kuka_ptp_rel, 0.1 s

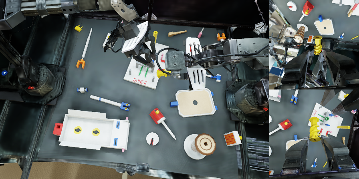R joints 8 -14 15 -17 64 -1, -1 -94 248, 20 44 -88, 94 18 30, 28. L joints 15 4 -1 -33 63 -149, 18 -17 268, -37 -53 -77, 93 -23 -28, 29. Camera -305 21 802, 38 2 -93, 9 -100 1

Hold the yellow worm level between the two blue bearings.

R: PTP_REL {A1 0.24, A2 0.07, A3 -0.08, A4 -0.04, A5 0.01, A6 -0.27}
R: GRIP(0.0)
L: PTP_REL {A1 -0.01, A2 0.27, A3 0.07, A4 -0.24, A5 -0.16, A6 0.39}
L: GRIP(29.8)
